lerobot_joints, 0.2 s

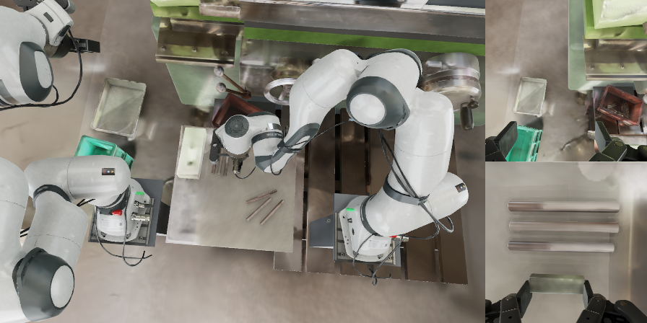R joints 26 41 36 -129 -53 152 16, 183 34 26, -2 -1 -100, 100 -4 -2, 62. L joints 7 -63 3 -162 -2 127 10, 352 480 463, 48 0 -88, 0 -100 0, 89. Camera -140 7 1242, 26 1 -97, 8 -100 1
{"right_j1.pos": 25.6, "right_j2.pos": 40.9, "right_j3.pos": 35.9, "right_j4.pos": -128.9, "right_j5.pos": -52.8, "right_j6.pos": 152.2, "right_j7.pos": 15.9, "right_grip.pos": 70, "left_j1.pos": 7.3, "left_j2.pos": -63.2, "left_j3.pos": 3.0, "left_j4.pos": -162.2, "left_j5.pos": -2.2, "left_j6.pos": 127.2, "left_j7.pos": 10.1, "left_grip.pos": 100}

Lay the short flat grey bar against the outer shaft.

{"right_j1.pos": 28.7, "right_j2.pos": 42.3, "right_j3.pos": 33.3, "right_j4.pos": -126.8, "right_j5.pos": -55.5, "right_j6.pos": 153.1, "right_j7.pos": 19.1, "right_grip.pos": 25, "left_j1.pos": 7.3, "left_j2.pos": -63.2, "left_j3.pos": 3.0, "left_j4.pos": -162.2, "left_j5.pos": -2.2, "left_j6.pos": 127.2, "left_j7.pos": 10.1, "left_grip.pos": 100}
